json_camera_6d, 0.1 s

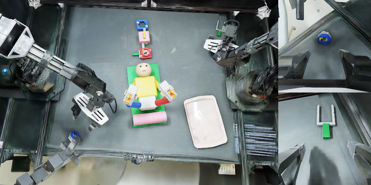R 390 -266 995, 23 -65 72, 96 26 -7, 68. L -229 126 820, -43 62 66, -73 -66 15, 66. Camera 909, 1 -28 -96
{"right": {"position": [0.390, -0.266, 0.995], "rotation": [0.143, -0.710, -0.689, 0.962, 0.262, -0.070], "gripper": 0.068}, "left": {"position": [-0.229, 0.126, 0.820], "rotation": [-0.532, 0.418, -0.736, -0.732, -0.665, 0.151], "gripper": 0.066}}

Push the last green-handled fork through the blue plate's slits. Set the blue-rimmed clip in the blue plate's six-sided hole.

{"right": {"position": [0.395, -0.264, 0.996], "rotation": [0.133, -0.714, -0.687, 0.962, 0.260, -0.084], "gripper": 0.069}, "left": {"position": [-0.235, 0.140, 0.824], "rotation": [-0.562, 0.354, -0.748, -0.682, -0.710, 0.177], "gripper": 0.066}}
